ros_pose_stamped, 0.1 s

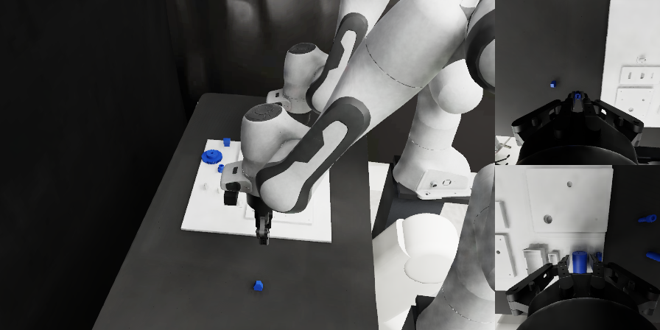R 363 -295 36, 0 0 -100, 6 -100 0, 44. L 407 112 97, -3 2 -100, 4 -100 -2, 12. Camera 345 798 880, 11 -76 -64, -99 -15 0
right_pose: {position: {x: 0.3634, y: -0.2948, z: 0.0357}, orientation: {x: -1.000, y: -0.028, z: 0.002, w: 0.002}}
right_gripper: {position: 0.0439}
left_pose: {position: {x: 0.4075, y: 0.1117, z: 0.0970}, orientation: {x: -1.000, y: -0.020, z: 0.016, w: 0.010}}
left_gripper: {position: 0.0120}

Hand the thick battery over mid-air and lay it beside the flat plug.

right_pose: {position: {x: 0.3630, y: -0.2950, z: 0.0361}, orientation: {x: -1.000, y: -0.028, z: 0.002, w: 0.001}}
left_pose: {position: {x: 0.3952, y: 0.1473, z: 0.0988}, orientation: {x: -1.000, y: -0.019, z: 0.002, w: -0.001}}
left_gripper: {position: 0.0000}
